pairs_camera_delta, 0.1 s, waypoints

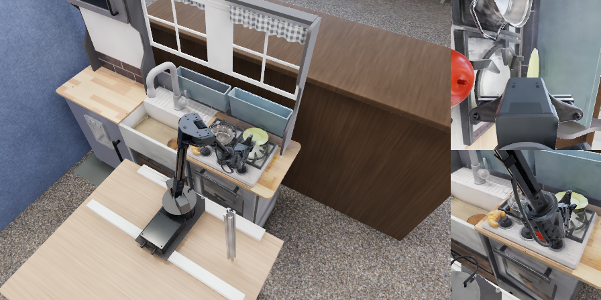R 97 -25 1163, 37 -43 82, 15 -85 -51, 2. Camera 958, 0 -62 -79

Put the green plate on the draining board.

position x=+1 y=-2 z=-2 rotation rx=+0.0 ry=+0.5 rz=+0.1 grip=-2
